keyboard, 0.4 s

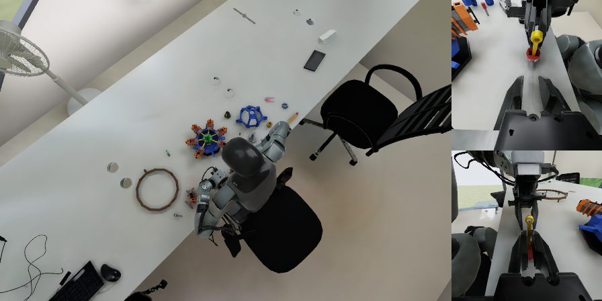R 34 1184 273, -81 18 -56, -57 1 82, 5. L -11 1209 241, 62 60 50, 63 -1 -78, 24. Camera 1235, -1 95 30, 100 1 0

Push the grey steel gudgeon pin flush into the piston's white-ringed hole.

R> d4 f1 w3 k4 j5 x5
